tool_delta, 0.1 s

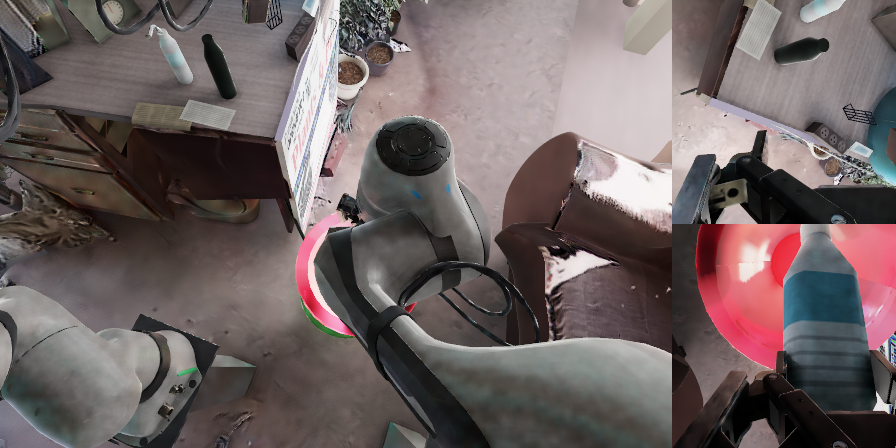R 69 637 230, -1 99 10, -92 -5 40, 63. L -141 396 536, -30 87 38, -20 -45 87, 88. Camera 1041, 0 93 36, 100 0 0

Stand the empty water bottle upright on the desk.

R467529497484538517460 L484408460503479482500
